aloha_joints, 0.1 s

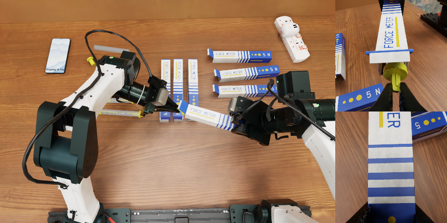R joints 1 75 58 -61 -28 -68, 247 -168 158, 17 48 -86, 94 -33 0, 32. L joints -15 119 84 -67 71 106, 306 6 153, -30 -90 -32, -94 34 -7, 7. Camera 68 26 801, 34 0 -94, -3 -100 -1
[-0.258, 2.073, 1.470, -1.167, 1.236, 1.848, 0.07, 0.014, 1.312, 1.006, -1.066, -0.497, -1.179, 0.33]

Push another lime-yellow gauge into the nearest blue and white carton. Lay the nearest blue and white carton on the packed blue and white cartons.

[-0.276, 2.073, 1.476, -1.141, 1.253, 1.771, 0.04, 0.014, 1.312, 1.006, -1.066, -0.497, -1.179, 0.30]
